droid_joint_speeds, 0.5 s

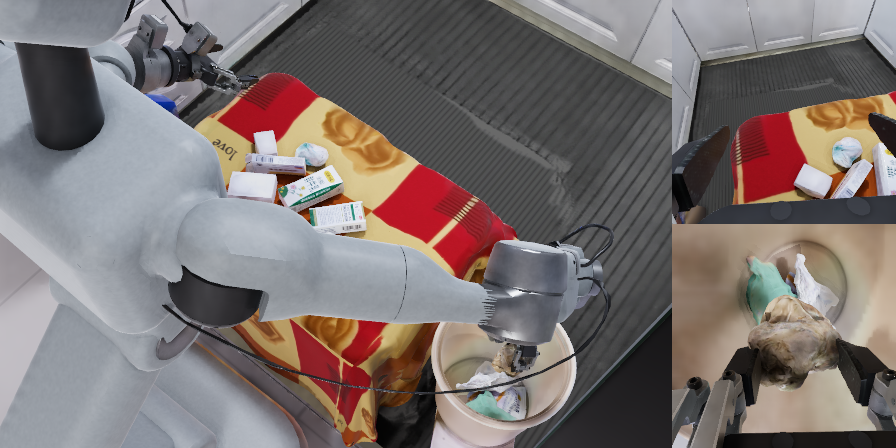R joints 4 43 -94 51 -5 27 -40, 403 -469 436, -10 -1 -99, 79 60 -9, 54. L joints 87 -45 -22 -137 -53 35 -32, 425 210 769, 81 -13 -57, -15 -99 1, 100. Camera -207 -530 1810, 39 32 -86, 63 -78 0

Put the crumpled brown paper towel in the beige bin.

[-0.34, 0.16, 0.20, -0.40, 0.06, -0.02, 0.15, 0.57, 0.00, 0.00, 0.00, 0.00, 0.00, 0.00, 0.00, 0.00]
